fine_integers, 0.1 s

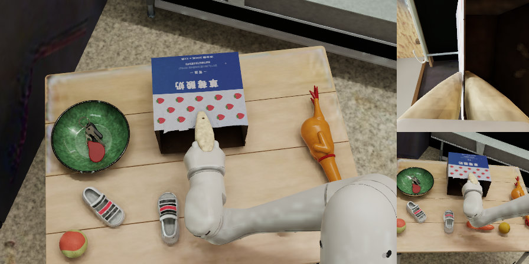R 705 -53 135, 99 -10 -14, -13 5 -99, 3. Camera 199 44 1253, 38 -7 -92, -18 -98 0
70486,-5331,13526,-12285,14027,-11870,276

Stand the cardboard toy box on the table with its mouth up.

70384,-5329,14143,-12347,14109,-11799,0
